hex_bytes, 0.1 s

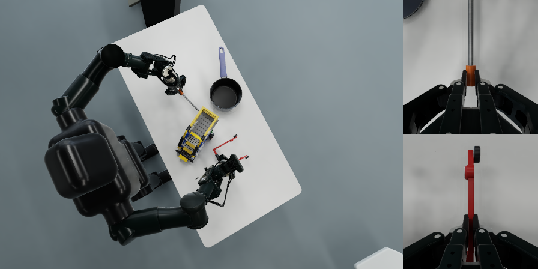R 153 1449 57, 35 92 18, 47 -1 -88, 7. L -111 1450 441, 23 96 -14, -72 7 -69, 15. Camera 1512, 0 99 14, 100 0 0

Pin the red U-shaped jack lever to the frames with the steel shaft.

7C783C7C48057DB803FFF80084F7E37DD7FF7EBFFF
